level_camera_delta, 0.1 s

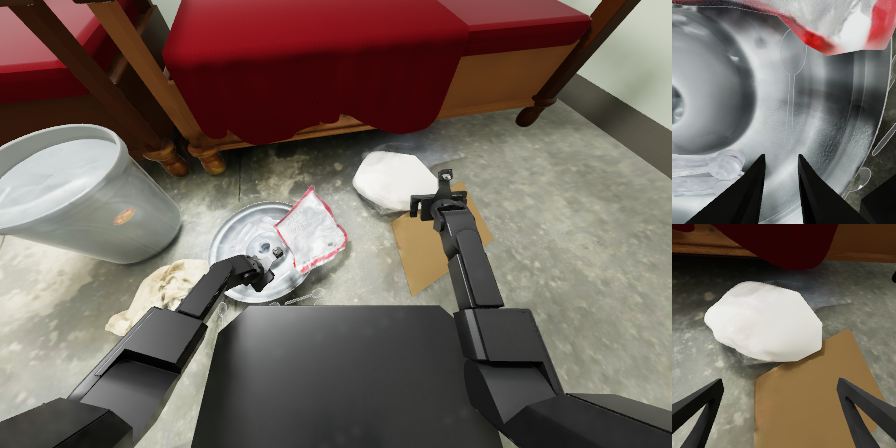R 287 520 385, 7 54 84, 99 -14 1, 99. L -231 736 203, 14 98 15, 69 1 -72, 28. Base. Camera 815, 0 87 49, 100 -1 0

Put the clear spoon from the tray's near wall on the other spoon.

R500500500 L510517504500500499499
